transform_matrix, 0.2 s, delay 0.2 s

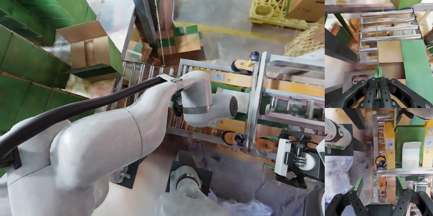R 285 -411 337, -1 26 -97, 100 5 1, 87. L 396 -41 128, 0 63 -77, 100 2 1, 3. Camera 294 -95 833, 9 14 -99, 25 -96 -11
right matrix: -0.048 0.999 -0.006 0.285 0.964 0.048 0.261 -0.411 0.261 0.007 -0.965 0.337; gripper: 0.087
left matrix: -0.026 1.000 -0.003 0.396 0.773 0.022 0.634 -0.041 0.633 0.014 -0.774 0.128; gripper: 0.003

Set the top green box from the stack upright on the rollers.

right matrix: -0.050 0.999 -0.007 0.285 0.964 0.050 0.261 -0.411 0.261 0.006 -0.965 0.337
left matrix: -0.020 1.000 -0.013 0.391 0.769 0.024 0.639 -0.040 0.639 0.002 -0.769 0.124; gripper: 0.000
